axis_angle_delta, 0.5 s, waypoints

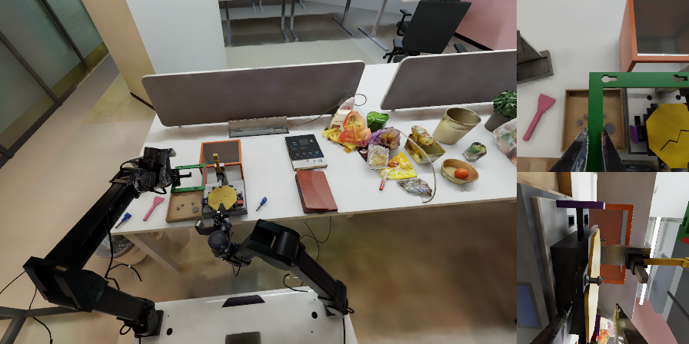R 356 64 87, 100 4 -6, 6 0 100, 34. L 422 224 230, 64 1 -77, 2 -100 0, 14. Camera -89 -68 831, 64 -3 -77, -9 -100 -3

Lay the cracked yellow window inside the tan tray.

right position: 0.0 0.0 -0.3; rotation: -0.95 -0.30 0.11 0.8; gripper: 0.0
left position: 0.0 0.0 0.0; rotation: 0.76 0.56 0.32 0.1; gripper: 0.0
